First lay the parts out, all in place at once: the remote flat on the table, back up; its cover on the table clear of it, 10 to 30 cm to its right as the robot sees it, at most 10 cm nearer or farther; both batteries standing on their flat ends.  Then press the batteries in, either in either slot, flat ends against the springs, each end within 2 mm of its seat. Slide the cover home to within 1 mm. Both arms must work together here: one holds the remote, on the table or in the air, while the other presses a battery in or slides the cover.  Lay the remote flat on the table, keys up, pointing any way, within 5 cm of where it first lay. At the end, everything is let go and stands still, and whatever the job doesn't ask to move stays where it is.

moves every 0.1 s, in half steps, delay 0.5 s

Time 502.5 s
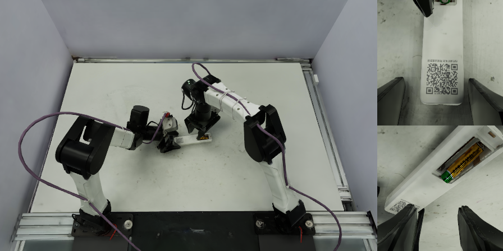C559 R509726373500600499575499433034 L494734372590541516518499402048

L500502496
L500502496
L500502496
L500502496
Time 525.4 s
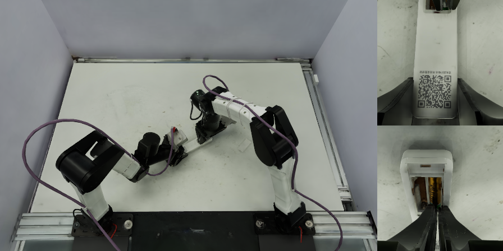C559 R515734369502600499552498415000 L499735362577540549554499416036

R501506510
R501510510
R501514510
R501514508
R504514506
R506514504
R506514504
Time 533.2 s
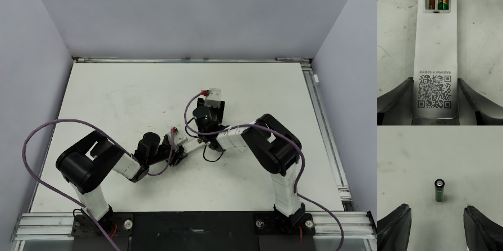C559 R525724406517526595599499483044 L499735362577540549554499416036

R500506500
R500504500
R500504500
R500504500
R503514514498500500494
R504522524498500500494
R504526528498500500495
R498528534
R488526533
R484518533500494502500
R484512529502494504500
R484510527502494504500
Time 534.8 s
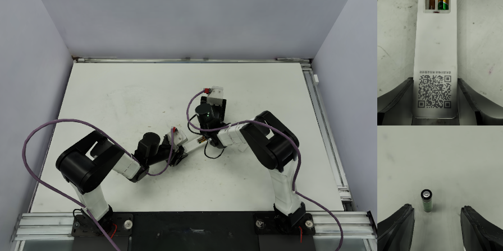C559 R528727411519527594598497481039 L499735362577540549554499416036

R487512519
R485510513
R483510513502494502500
R483510513
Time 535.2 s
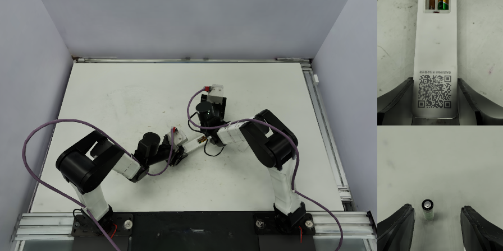C559 R528727413519527594598497481039 L499735362577540549554499416036

R483510513
R487510509
R492504505
R494498504
R498496504
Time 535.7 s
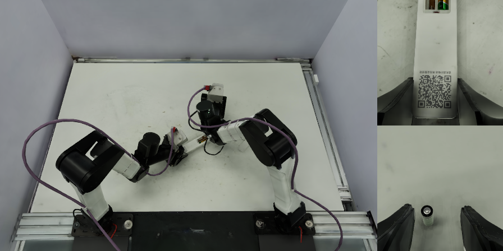C559 R528728414519527594598497481039 L499735362577540549554499416036

hold
hold
R502504498
hold
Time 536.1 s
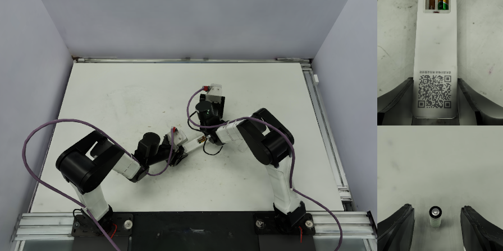C559 R527729415517527595599498483039 L499735362577540549554499416036

hold
hold
R502504496
R502506492
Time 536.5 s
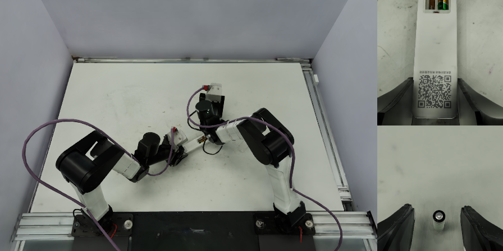C559 R526729416516526595599499483039 L499735362577540549554499416036

R502506492
R502506492
R502506492
R502506492
R504508492
R504506494
R504504494
hold
R502500498500502500462
R502498500500502500462
R502496502500502500475
R502498502500502500492
R500498502500502500492
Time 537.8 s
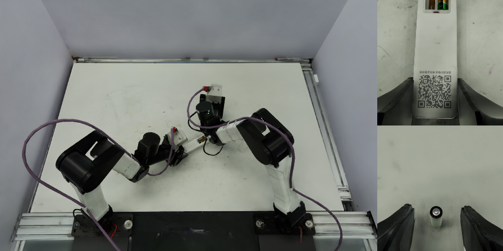C559 R527730415517527595599498483039 L499735362577540549554499416036

R500498500500500500492
hold
hold
hold
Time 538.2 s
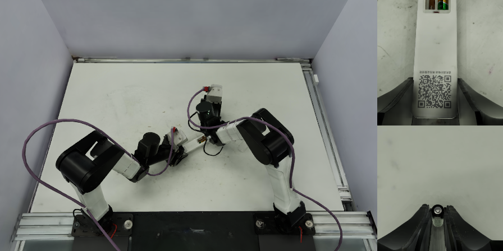C559 R527730415517527595599498483009 L499735362577540549554499416036

hold
R498464500
R498430500
R499402492494506506492
R499374486489512511492
R498386476483522521492
R501420458474530526492
R504474440462534526492
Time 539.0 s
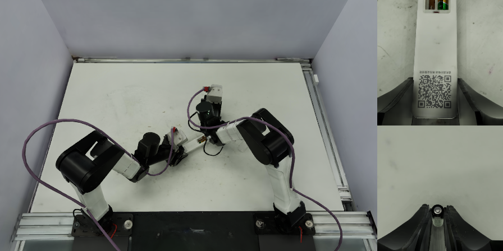C559 R528730414518527595598497483009 L499735362577540549554499416036

R509510426454536523492
R513520421450536523492
R517518421452538523492
R515524419450538525492
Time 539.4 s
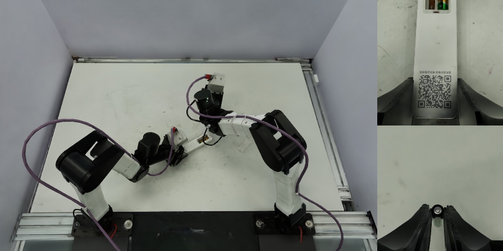C559 R527712415522533592597504475009 L499735362577540549554499416036

R511534417448538525492
R509544414446536523492
R512542413444538523492
R512536413446538523492
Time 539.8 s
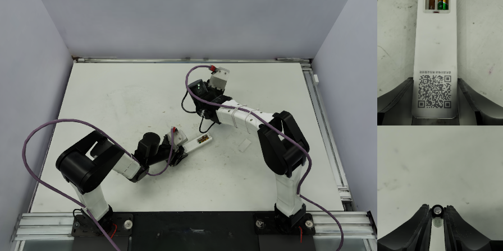C559 R526710409529550582592510461009 L499735362577540549554499416036

R513528415446538525492
R512526413446538525492
R513524415446540525492
R513528417446540525492
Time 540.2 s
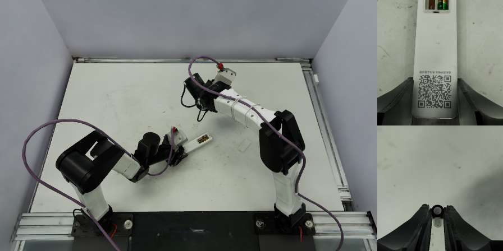C559 R526711400533569564581514443009 L499735362577540549554499416036

R509532416446540525492
R505546426455530519492
R500552442465522514492
R497554454473516508492
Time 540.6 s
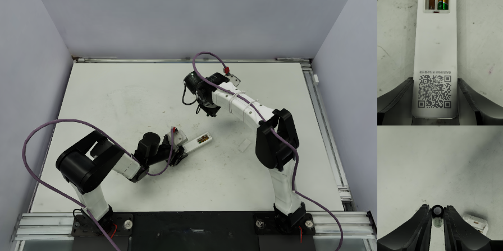C559 R526712392531584544569512428009 L499735362577540549554499416036

R501554460478512503492
R500542472484508501492
R495536478488506501492
R493532478490504499492
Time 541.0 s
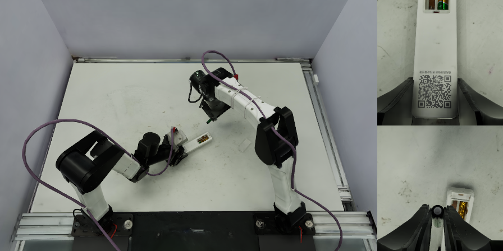C559 R526716385526593525557506418009 L499735362577540549554499416036

R494534476490504499492
R494534476490504499492
R492536473490504499492
R488534473490502497492
